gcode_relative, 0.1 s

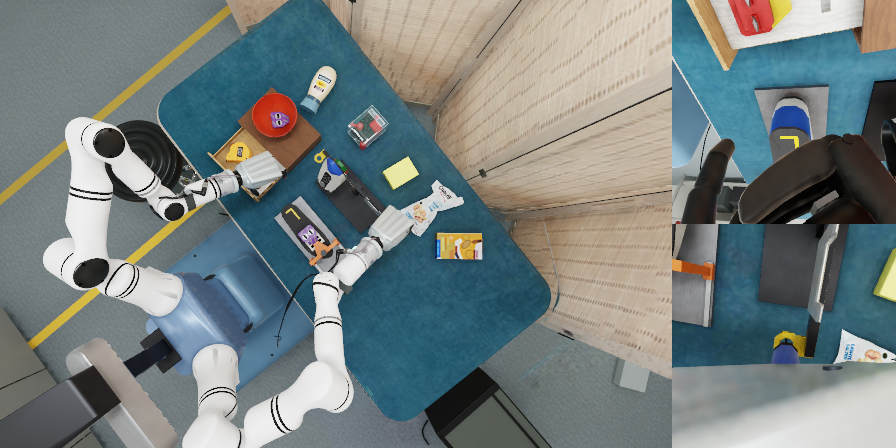R 563 -124 192, -6 13 -99, 98 19 -4, 21, tips -30 83 133, -35 119 133, -30 80 72, -46 83 66, -64 89 60. L 381 191 156, -12 -48 -87, 99 -11 -8, 82, tips 36 54 139, 38 149 136, 32 81 71, 49 85 65, 65 90 57. Camera 438 -59 1235, 2 3 -100, 78 -63 -1

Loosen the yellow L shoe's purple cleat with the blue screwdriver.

T1 G91 G1 X-2.9 Y1.3 Z12.9 A0.4 B0.6 C0.0 S0.0
T2 G91 G1 X0.0 Y0.0 Z0.0 A0.0 B0.0 C0.0 S87.5
